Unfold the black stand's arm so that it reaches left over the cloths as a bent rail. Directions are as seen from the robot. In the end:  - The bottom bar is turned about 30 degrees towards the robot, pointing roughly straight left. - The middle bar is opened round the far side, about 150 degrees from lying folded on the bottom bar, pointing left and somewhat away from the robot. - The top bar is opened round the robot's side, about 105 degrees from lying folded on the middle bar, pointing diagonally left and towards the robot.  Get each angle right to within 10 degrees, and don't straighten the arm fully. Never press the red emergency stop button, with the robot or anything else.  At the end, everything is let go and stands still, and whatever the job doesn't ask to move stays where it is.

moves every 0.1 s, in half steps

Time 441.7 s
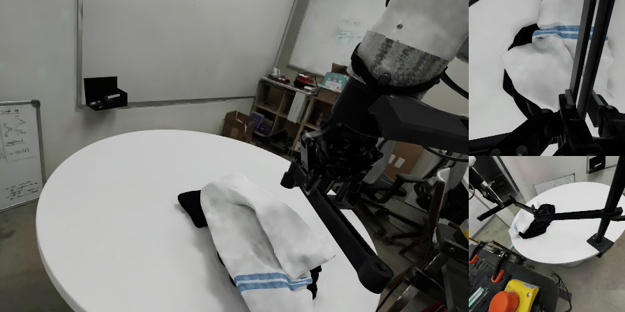C524 R544545329497599515403500477023e620397296

R500484498500500500540
R500472498500500500540
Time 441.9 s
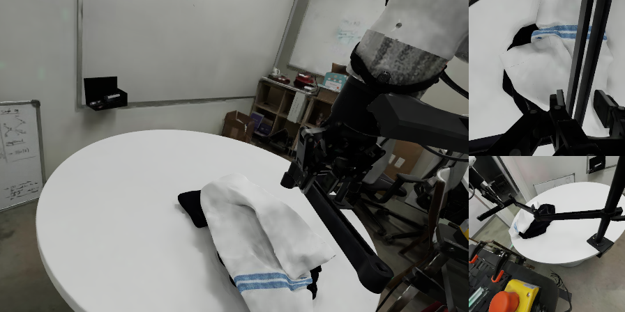C524 R544544329497599514402500478041e620397296

R501440498500498500540
R506408501501496498540
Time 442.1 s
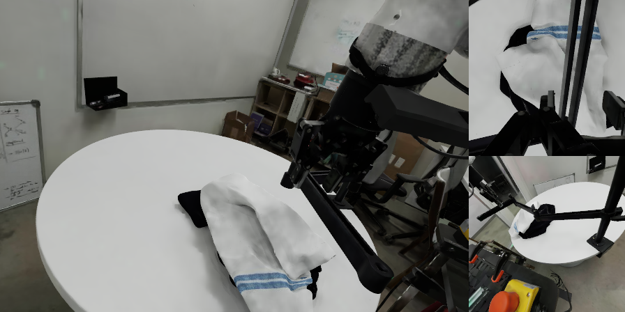C524 R542542329496599513402498479058e622396295

R515380501503494495534
R518364500505494495526
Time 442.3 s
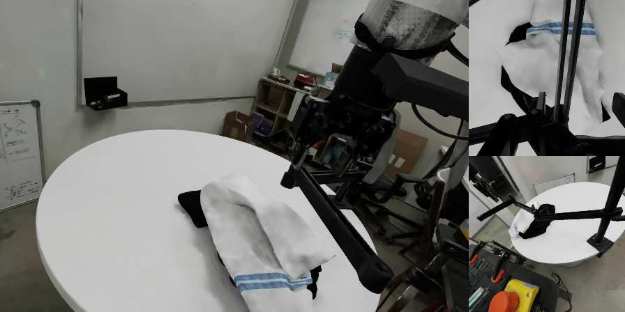C524 R541535330496599513402499480075e626395291

R521378495505494497517
R522398491503494497509
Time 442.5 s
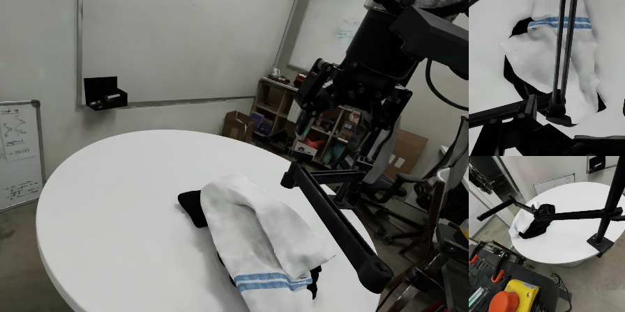C524 R541526330495599514402498480088e632393287

R524436488501494496500
R524466488501494494500
